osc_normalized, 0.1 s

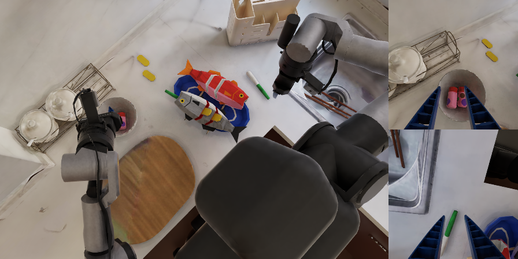R 187 -410 241, -13 15 -98, -23 96 18, 34. L 514 55 324, 61 -35 -71, -50 -87 0, 39. Camera 141 30 1240, 15 -15 -98, -70 -71 0

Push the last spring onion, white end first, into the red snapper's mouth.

[-0.002, 0.003, 0.002, 0.000, 0.000, 0.000, 0.32, 0.000, 0.000, 0.000, 0.000, 0.000, 0.000, 0.21]
